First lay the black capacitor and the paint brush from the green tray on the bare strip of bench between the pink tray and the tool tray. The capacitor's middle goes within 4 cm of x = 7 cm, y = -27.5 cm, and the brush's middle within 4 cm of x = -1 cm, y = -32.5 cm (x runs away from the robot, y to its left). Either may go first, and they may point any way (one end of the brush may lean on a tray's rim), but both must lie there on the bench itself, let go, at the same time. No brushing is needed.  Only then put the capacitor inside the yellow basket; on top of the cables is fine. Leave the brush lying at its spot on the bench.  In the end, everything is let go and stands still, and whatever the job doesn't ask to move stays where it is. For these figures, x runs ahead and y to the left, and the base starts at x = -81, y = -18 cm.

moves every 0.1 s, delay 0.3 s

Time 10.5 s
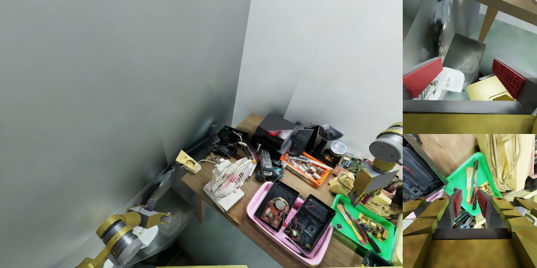C547 R644675327520597489596483521028e657603269 L449706333517588545594499466085e397640229 E500547

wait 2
R503513499
R506525499500501500500
R509536496499502500500e507495495
R510545496499502500500e508493496
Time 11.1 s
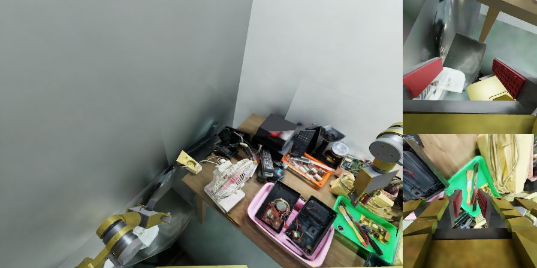C547 R644676326519598490596483521028e657603268 L450706333517588545594499466085e397640229 E500547

R512540495
R508533496499501500500
R504525498e503495503
R501520499e505491506
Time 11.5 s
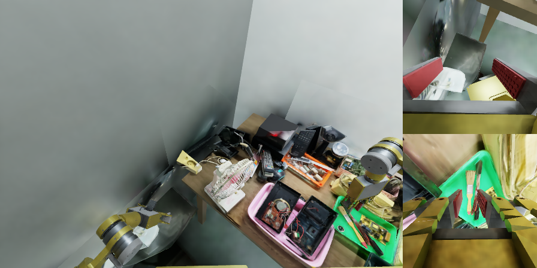C547 R652695325519598489597483520028e665606265 L455709331517588545594499467085e403644226 E500547

R503509499
hold
hold
hold
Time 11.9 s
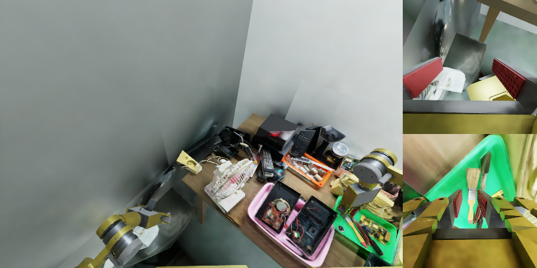C547 R653706324518598488597484519028e665605265 L455709331517588545594499467085e403644226 E500547

hold
R500501500
R501502501
R501502501500501499500
R501502500e507487506
R501502500e509483507
R504501500
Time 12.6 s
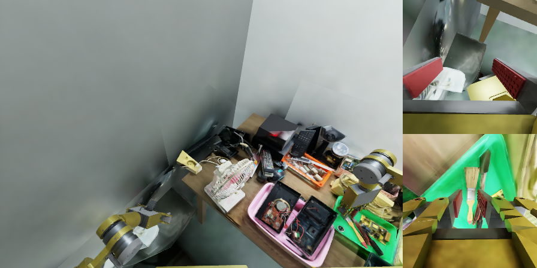C547 R654706324519597488597483518028e665604266 L455709331517588545594499467085e403644226 E500547

R502501501
R501502501
R501502500e505491503
R500502500e506488504
